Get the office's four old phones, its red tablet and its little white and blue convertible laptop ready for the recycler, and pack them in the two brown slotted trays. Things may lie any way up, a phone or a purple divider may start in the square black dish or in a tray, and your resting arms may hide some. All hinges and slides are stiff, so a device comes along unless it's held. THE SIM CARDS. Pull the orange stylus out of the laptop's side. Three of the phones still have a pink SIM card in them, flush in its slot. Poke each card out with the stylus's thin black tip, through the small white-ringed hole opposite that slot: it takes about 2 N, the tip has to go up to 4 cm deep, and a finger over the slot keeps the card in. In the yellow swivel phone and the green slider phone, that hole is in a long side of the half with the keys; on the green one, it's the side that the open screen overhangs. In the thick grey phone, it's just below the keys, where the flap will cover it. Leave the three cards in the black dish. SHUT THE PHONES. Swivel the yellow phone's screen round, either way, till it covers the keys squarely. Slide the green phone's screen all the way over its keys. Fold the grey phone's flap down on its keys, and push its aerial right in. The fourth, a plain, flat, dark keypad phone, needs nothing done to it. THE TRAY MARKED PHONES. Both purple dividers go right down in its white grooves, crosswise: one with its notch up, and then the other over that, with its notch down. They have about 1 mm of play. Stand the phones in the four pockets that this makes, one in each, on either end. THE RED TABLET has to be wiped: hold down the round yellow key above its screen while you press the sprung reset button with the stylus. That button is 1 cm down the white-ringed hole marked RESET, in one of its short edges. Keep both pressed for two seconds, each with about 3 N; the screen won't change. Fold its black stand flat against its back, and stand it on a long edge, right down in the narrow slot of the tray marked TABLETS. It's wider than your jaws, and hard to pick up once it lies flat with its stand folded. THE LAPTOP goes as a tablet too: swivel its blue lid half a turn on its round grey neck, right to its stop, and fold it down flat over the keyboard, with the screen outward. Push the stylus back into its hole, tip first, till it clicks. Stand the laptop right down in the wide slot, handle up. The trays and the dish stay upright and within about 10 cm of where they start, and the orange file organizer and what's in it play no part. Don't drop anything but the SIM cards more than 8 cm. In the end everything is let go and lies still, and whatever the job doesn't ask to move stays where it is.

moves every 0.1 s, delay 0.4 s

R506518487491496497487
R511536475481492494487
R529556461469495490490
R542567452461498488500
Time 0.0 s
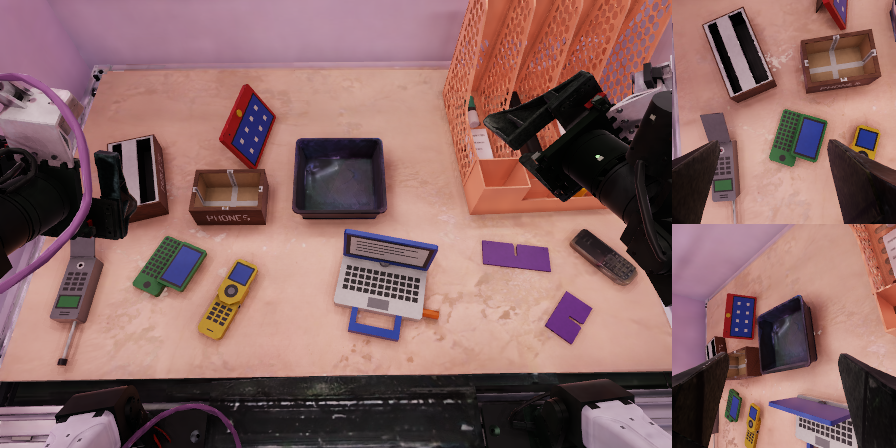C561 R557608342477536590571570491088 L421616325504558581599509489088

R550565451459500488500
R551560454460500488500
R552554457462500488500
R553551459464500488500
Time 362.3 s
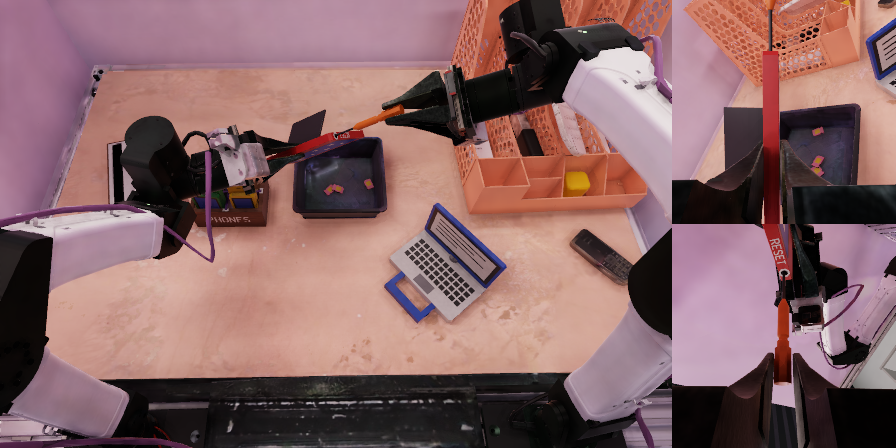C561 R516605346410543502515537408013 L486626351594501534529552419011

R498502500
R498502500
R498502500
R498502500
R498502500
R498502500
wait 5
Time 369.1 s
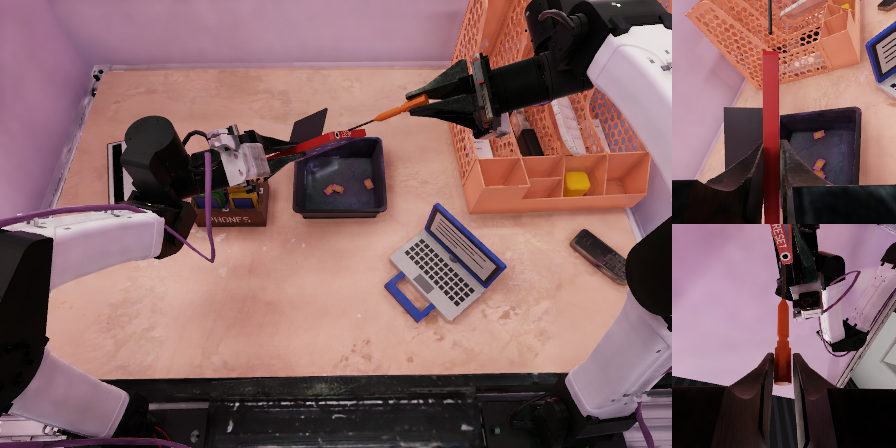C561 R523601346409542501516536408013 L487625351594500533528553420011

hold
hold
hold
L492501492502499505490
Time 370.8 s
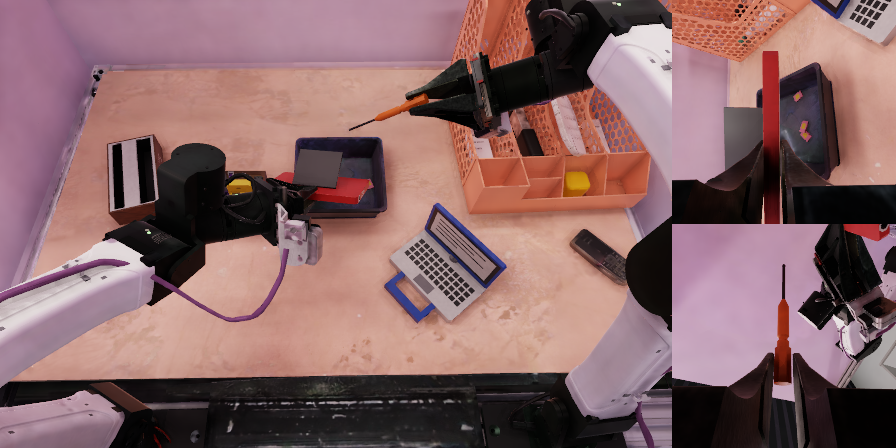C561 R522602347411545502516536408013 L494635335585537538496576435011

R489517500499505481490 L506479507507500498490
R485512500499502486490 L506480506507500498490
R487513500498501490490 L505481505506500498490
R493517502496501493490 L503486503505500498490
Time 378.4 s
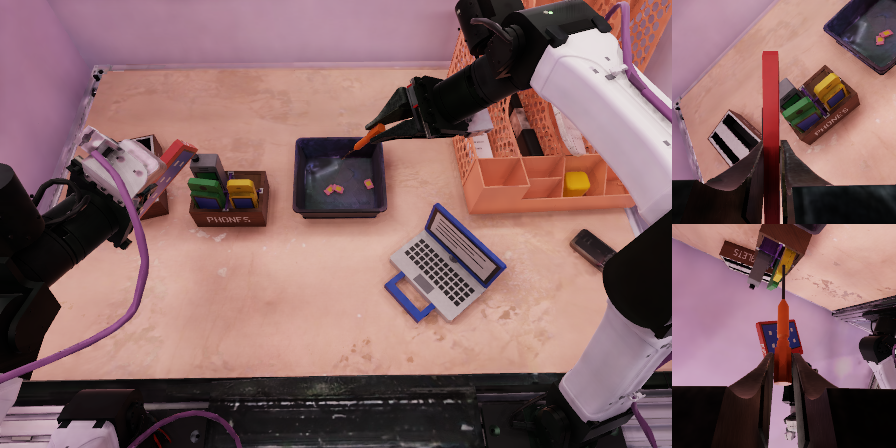C561 R513618349437577512526535410013 L435613330531533589579542457011

L445540537473458480490
L453535548479465482490
L460531556483471485490
L473530545490480489490
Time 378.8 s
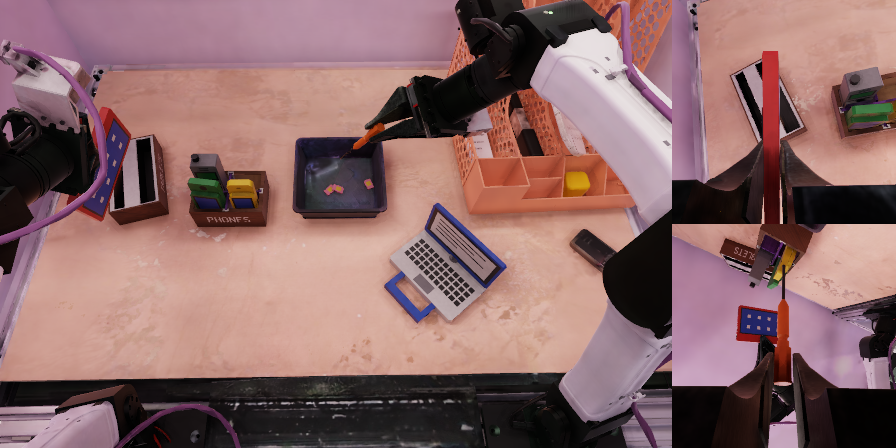C561 R512617349436576512526535410013 L412619346500551586598518490011

L482529532495486493490
L493541502493491494490
L498547488490494495490
L500542484490495496490
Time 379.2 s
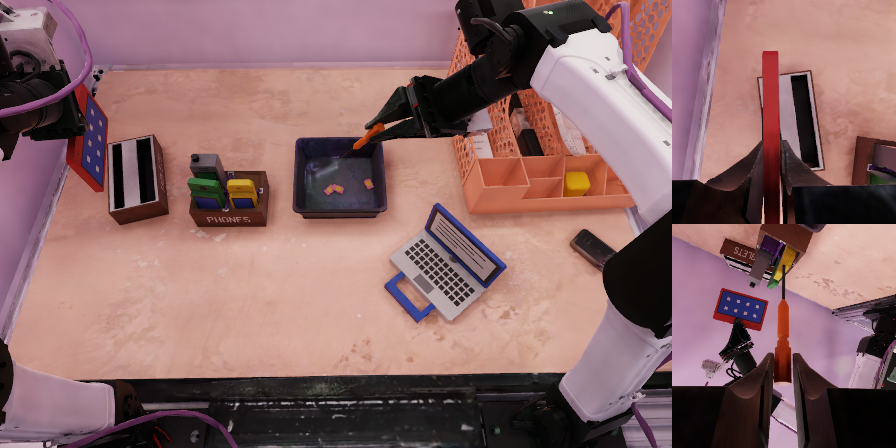C561 R512617349436576512526535410013 L397625367484563576598504518011

L500539482489496496490
L500530485490497496490
L500526487492497496490
L500526486491497496490
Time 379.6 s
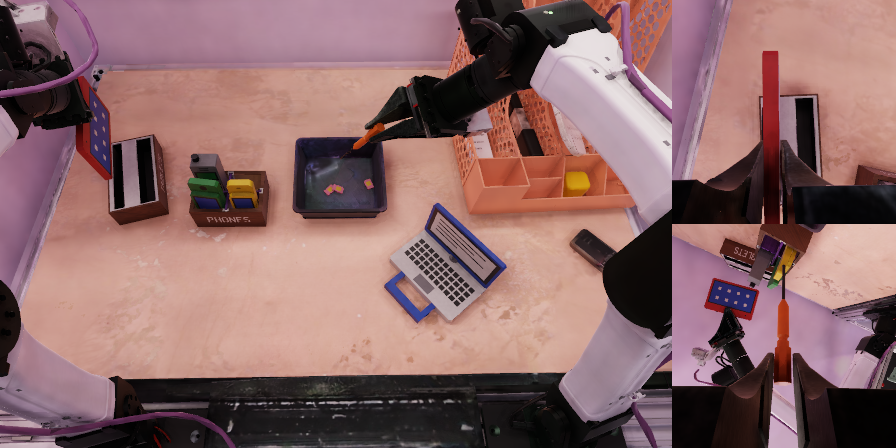C561 R512617349436576512526535410013 L395629373481563575597501524011

L500526486491497496490
L500525486491497497490
L500520487492498498490
L499513490494498498490
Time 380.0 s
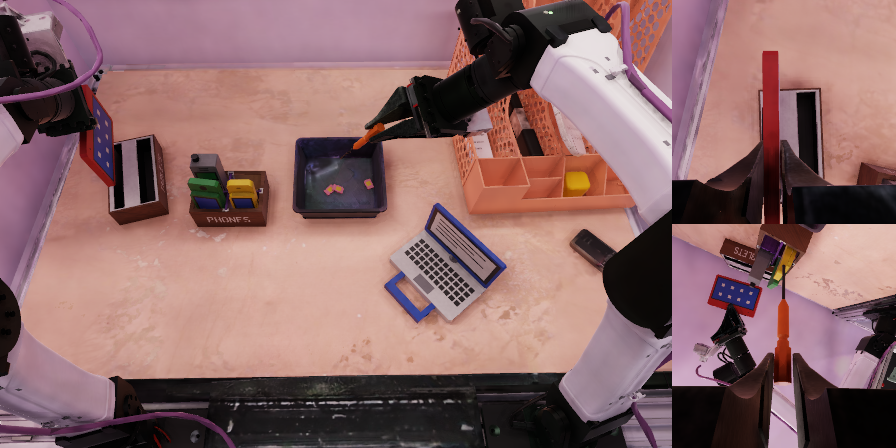C561 R512617349436576512526535410013 L395633372481565573597500525011

L499505493497499499490
L499501497
L499499498
hold
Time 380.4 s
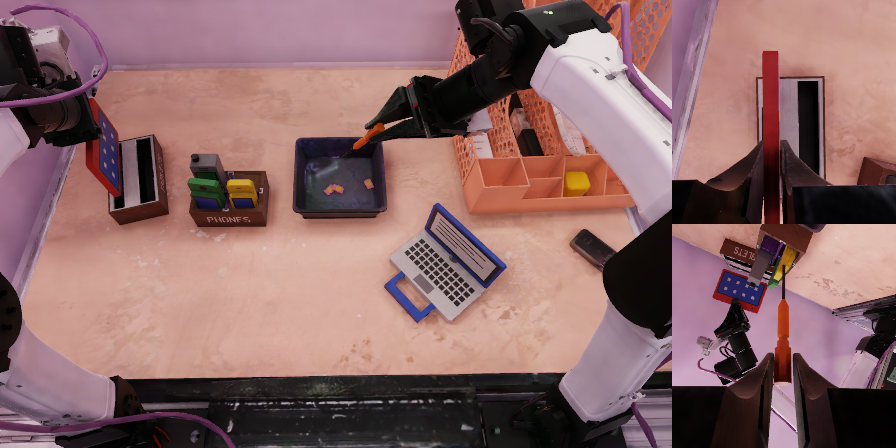C561 R512617349436576512526535410013 L395638371481569570596499526011

hold
L500498500
L500498500
L500498500
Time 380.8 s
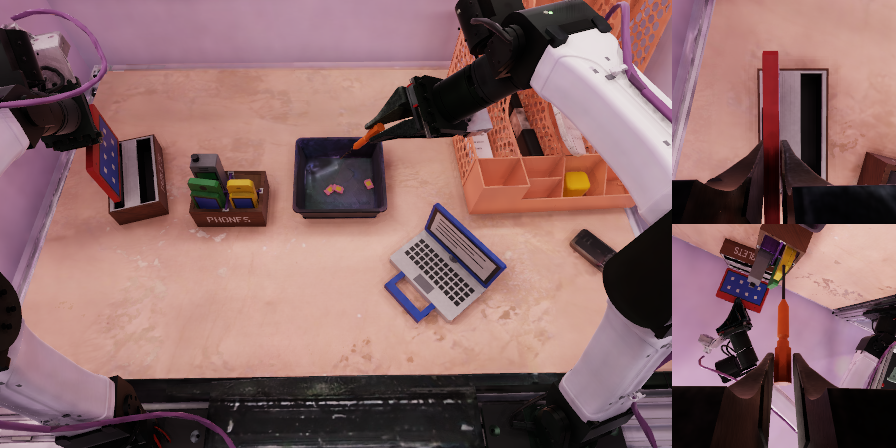C561 R512617349436576512526535410013 L395639369481571568596499528011

L500498501
L500497501
L500497501
L500497501
L500497501
L500497501
L500497501
L500497501
L499500501
L499503500
L498504500
L498506500
L498504502
L499504504
L499504504
L499505505
L499507504
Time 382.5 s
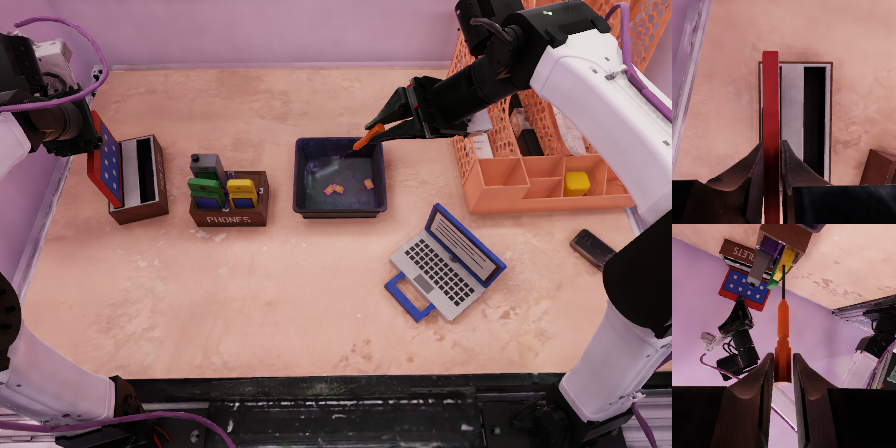C561 R513617349437576512526535410013 L395642367481573566596499528011

L499506504
L499508503
L500510502
L500512502
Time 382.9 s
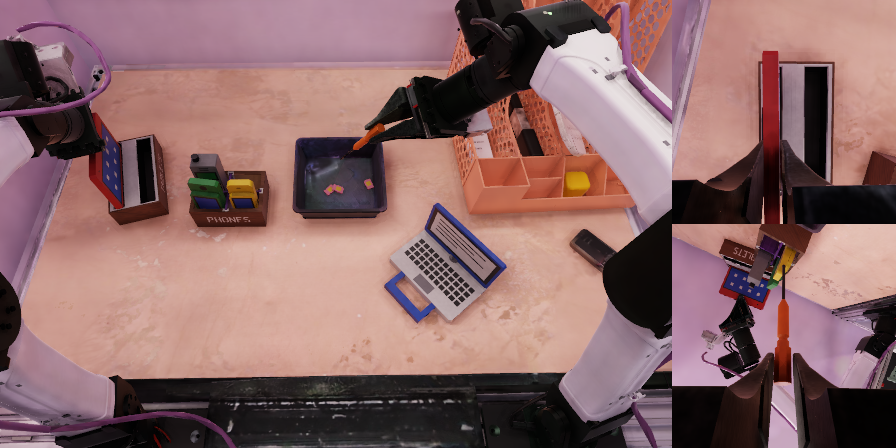C561 R513617349437576512526535410013 L394643368481572567596499528011

L500513502
L500514502
L500515502
L500516502
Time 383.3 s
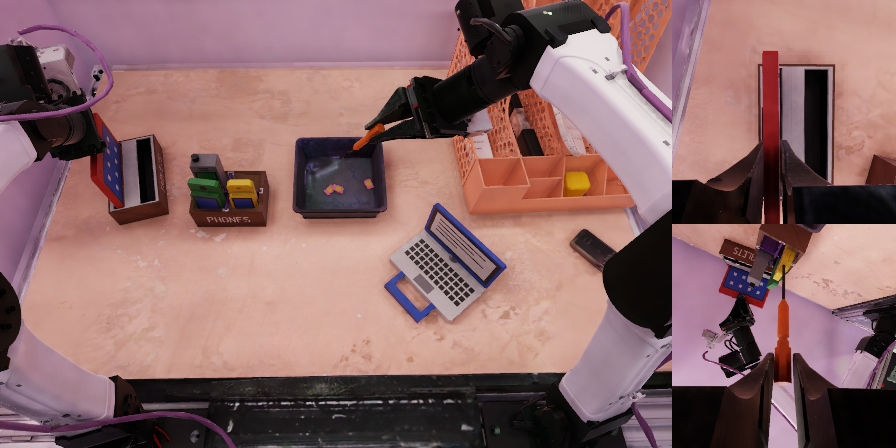C561 R513617349437576512526535410013 L394644368481571568596499528011

L500517503
L499517503
L499518503
L500519503
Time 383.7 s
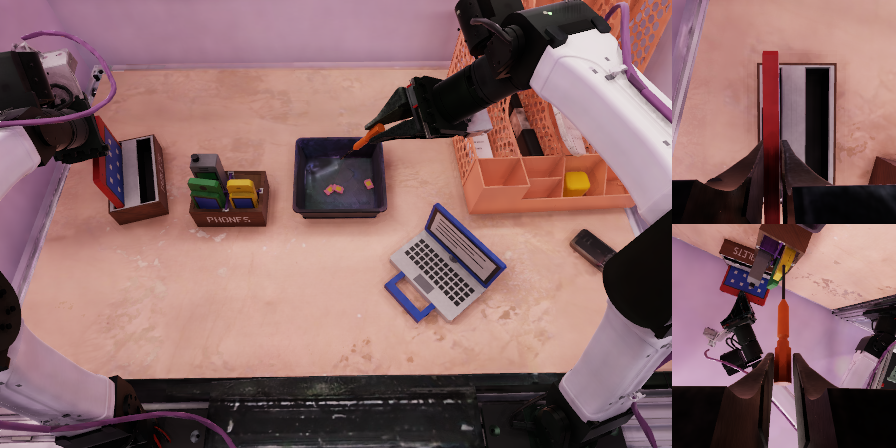C561 R513617349437576512526535410013 L394646368481570568596499528011

L499518503
L499516503
L499513503
L499511503
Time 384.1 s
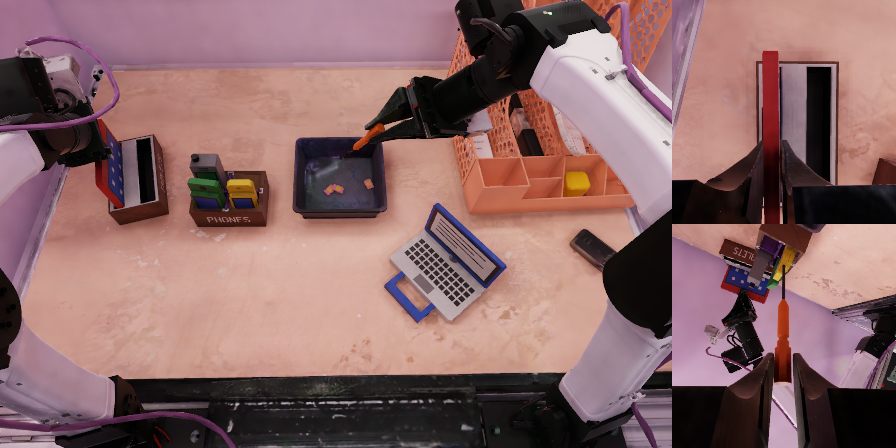C561 R513617349437576512526535410013 L394648368481570568596499528011

L499510502
L499510502
L499510502
L499509502
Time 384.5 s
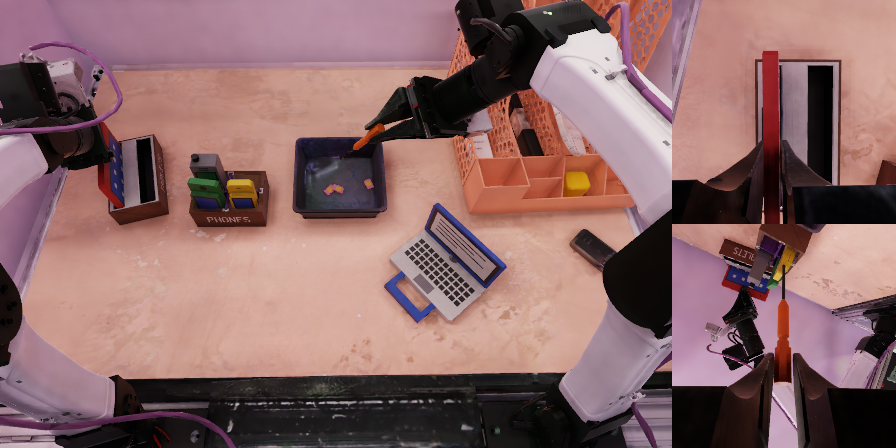C561 R513617349437576512526535410013 L394650368481570568596499528011

L499506502
L500501501
hold
hold
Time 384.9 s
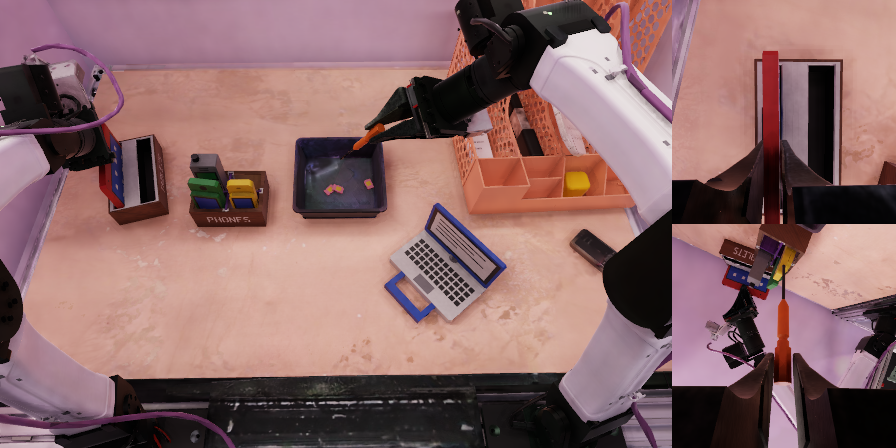C561 R513617349437576512526535410013 L394651368481571568596499528011

hold
L500500500500501501515
L500500500500501501515
L500500500500500501513
L501502498
L502503497
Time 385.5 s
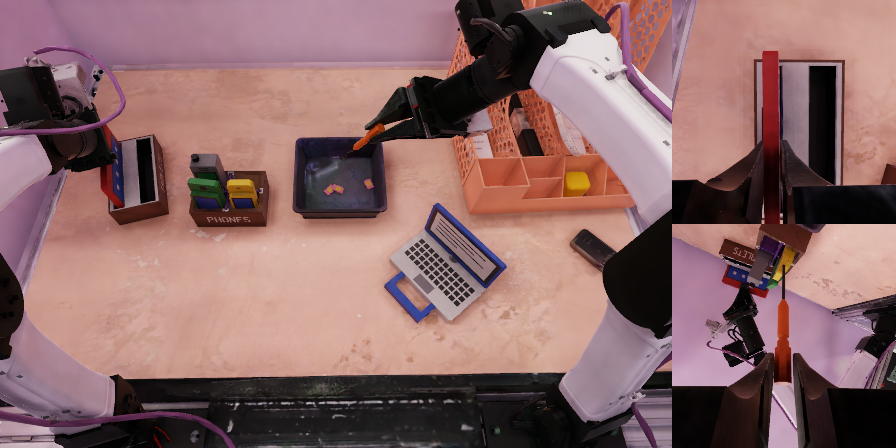C561 R513618349437576512526535410013 L394652369481571568596499528011

L502503497
L502502498
L505500487495500498500
L509498476492500497500
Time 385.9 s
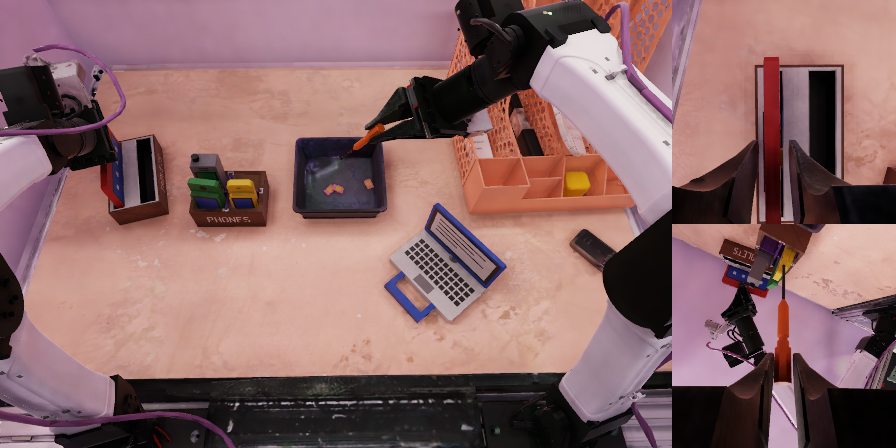C561 R513618349437576512526535410013 L394652370480570569596500527025

L511487466493499497500
L511472460496498497500
L514464462498495498500
L516465466499493498500
L522477465495490497500
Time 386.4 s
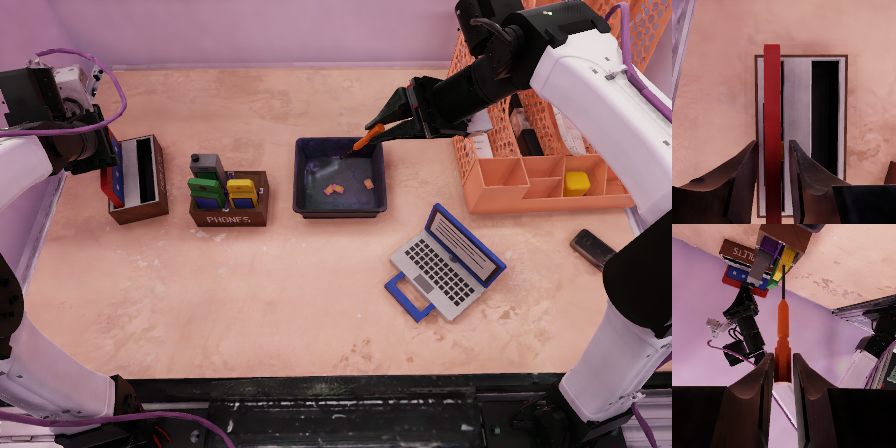C561 R513618349437576512526535410013 L394654367481573566596500528025

L526489460491489496500
L536492454489488495507
L540490448489487496507
L549485444490486496506
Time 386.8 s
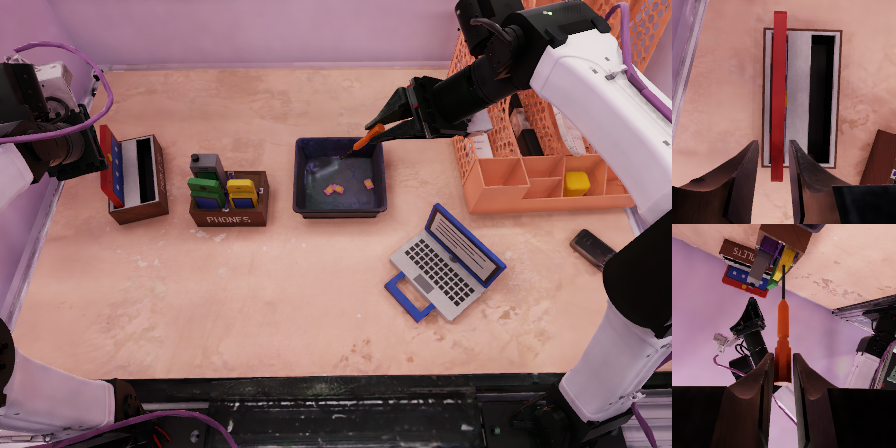C561 R513618349437576512526535410013 L397643358478573565595500532025

L556482443491485496500
L561485444491485496500
L561487445491484496500
L562489449492484495500
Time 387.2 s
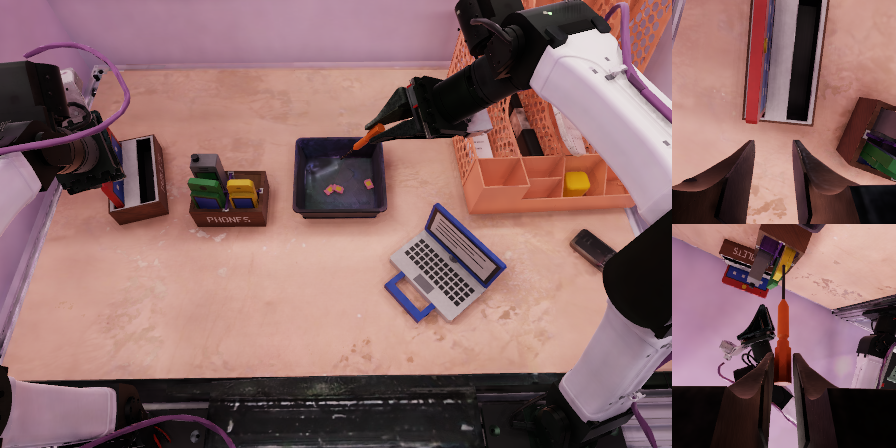C561 R513618349437576512526535410013 L408640348476578558592500539031

L564487454493485494500
L566489458494485494500
L567494462493485494500
L567504466492485496500
